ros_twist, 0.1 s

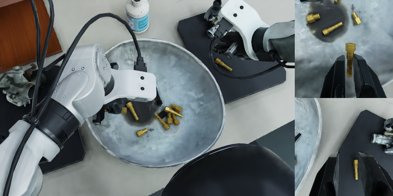R 344 -207 123, 59 30 -75, 48 -88 3, 23. L 298 34 103, -10 -14 -99, -93 38 4, 8. Camera 83 60 690, 34 -14 -93, -38 -93 0

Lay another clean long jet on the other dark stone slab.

right_twist: {linear: {x: 0.000, y: 0.000, z: 0.000}, angular: {x: 0.00, y: 0.00, z: 0.00}}
right_gripper: {position: 0.023}
left_twist: {linear: {x: -0.001, y: -0.004, z: -0.002}, angular: {x: -0.01, y: -0.01, z: -0.03}}
left_gripper: {position: 0.000}
